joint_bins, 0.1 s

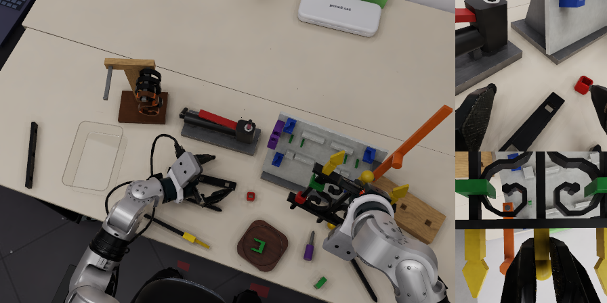R joints -96 -83 57 -6 -16 -43 71, 332 -177 239, 64 7 -77, 12 98 18, 13. L joints -17 23 -3 -11 -19 38 -37, 334 74 49, 64 -69 -34, -69 -71 14, 82. Camera 75 -34 922, 34 12 -93, 32 -95 0

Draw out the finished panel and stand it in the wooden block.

138 102 127 121 114 127 103 0 128 128 128 128 128 128 128 255
